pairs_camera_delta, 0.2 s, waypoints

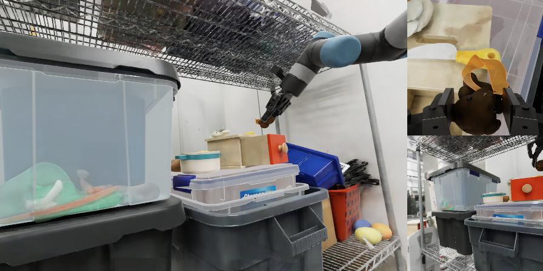R 228 -61 722, -51 79 33, 60 6 80, 40. Camera 287, -8 -99 12

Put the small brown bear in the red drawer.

position x=-24 y=+1 z=-51 rotation rx=-6.3 ry=+2.8 rz=-8.6 grip=-38
